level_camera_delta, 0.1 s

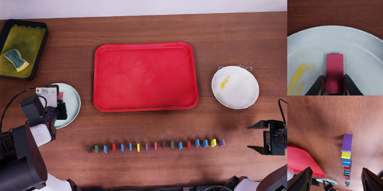R 351 787 161, -53 83 19, -6 19 -98, 54. L -328 884 323, -3 68 74, 100 1 3, 22. Camera 902, 0 93 36, 100 0 0

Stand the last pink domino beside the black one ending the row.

R500500500500500500501 L500485504504500502488
